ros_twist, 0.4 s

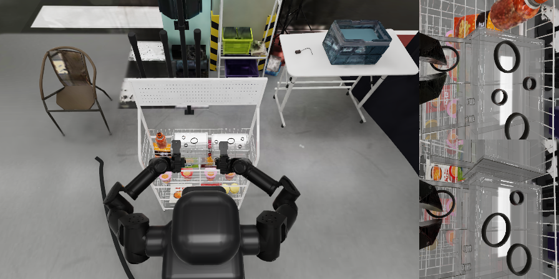R 529 -111 55, 53 1 -85, 1 -100 0, 11. L 539 144 56, 53 2 -85, 3 -100 -1, 11. Camera -150 -6 1402, 53 -2 -85, -2 -100 2

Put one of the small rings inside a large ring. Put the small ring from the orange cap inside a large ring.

right_twist: {linear: {x: -0.018, y: 0.012, z: 0.140}, angular: {x: -0.01, y: 0.02, z: 0.01}}
right_gripper: {position: 0.010}
left_twist: {linear: {x: -0.016, y: 0.070, z: 0.182}, angular: {x: -0.01, y: -0.02, z: -0.01}}
left_gripper: {position: 0.011}
